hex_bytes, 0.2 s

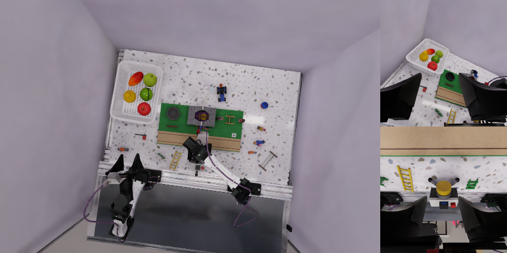R 39 1318 -123, -1 100 -1, 99 1 -11, 71. L -295 1093 -100, -9 2 100, 92 -38 9, 87. Camera 1429, -1 100 4, 100 1 0

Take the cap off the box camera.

7FD8027FA800800800320800800800800800800000
